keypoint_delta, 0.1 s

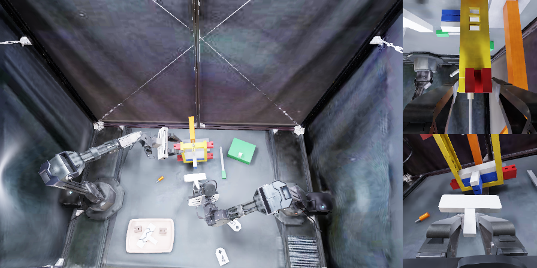R -21 1163 310, -33 39 86, 93 31 21, 18. L -97 1038 460, 77 64 5, -6 0 100, 42. Camera 1236, 0 89 45, 100 0 0

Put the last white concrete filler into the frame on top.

R503461521512483510474484498 L500500500502500459497500541
